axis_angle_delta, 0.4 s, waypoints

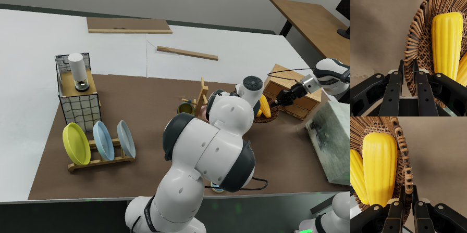R 573 -253 184, -6 62 -78, 1 -78 -63, 12. L 485 -39 178, 30 -34 -89, 64 -62 45, 17. Camera -212 522 966, 64 -21 -74, -11 -98 18

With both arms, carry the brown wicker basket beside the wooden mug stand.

right position: -5.5 5.8 -8.9; rotation: 0.35 -0.54 0.77 3.6; gripper: 0.0
left position: -6.4 4.9 -8.3; rotation: 0.22 -0.68 0.70 3.1; gripper: 0.0
